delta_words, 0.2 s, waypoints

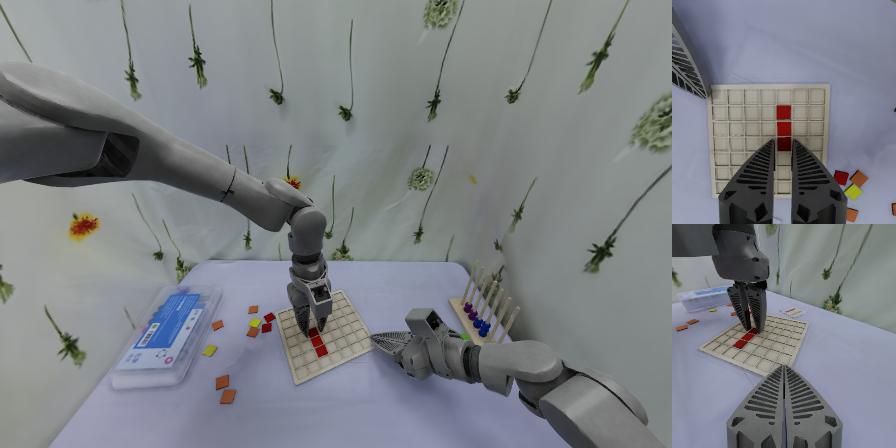R 95 569 392, -60 57 57, 69 -1 73, 0. L -65 568 426, 0 100 0, -91 0 -42, 31. Base. Camera 590, 0 50 86, 100 1 0

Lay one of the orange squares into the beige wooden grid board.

R right 1 down 2 near 1 tipnear 1 L right 0 tipaway 0 open 1 B500500500
